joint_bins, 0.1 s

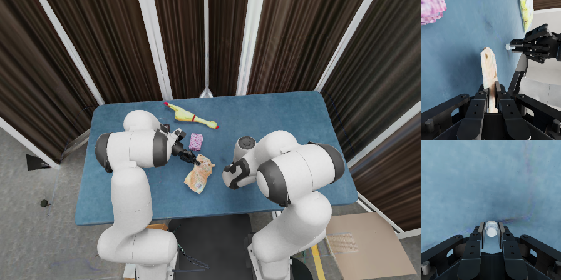R joints 17 7 -2 -162 -2 167 47, 347 -157 39, -2 -2 -100, -97 -25 2, 18. L joints -7 34 5 -121 -55 102 24, 409 57 61, -46 -76 -46, -23 -40 89, 7. Camera -112 22 1262, 48 -3 -88, -6 -100 0

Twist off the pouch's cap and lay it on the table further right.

128 129 128 128 128 128 128 1 128 128 128 128 128 128 128 0
